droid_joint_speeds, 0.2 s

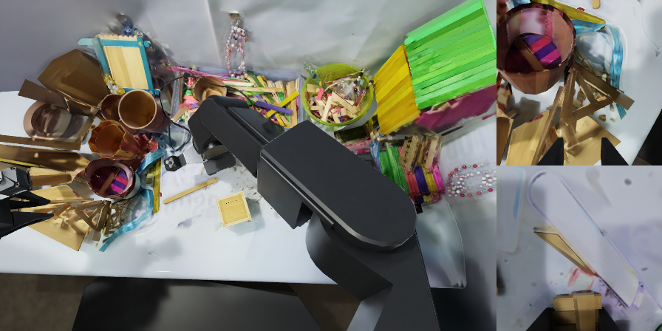R joints -69 1 95 -47 -33 65 42, 482 12 12, 0 0 -100, 85 52 0, 25. L joints 81 -74 -98 128 77 -2 -58, 305 245 193, 19 -29 -94, -84 -54 0, 22. Camera 314 -85 603, 27 3 -96, 15 -99 1

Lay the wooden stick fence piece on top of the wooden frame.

[-0.13, 0.20, -0.06, -0.49, -0.67, -0.03, 0.68, 0.78, 0.00, 0.00, 0.00, 0.00, 0.00, 0.00, 0.00, 0.78]
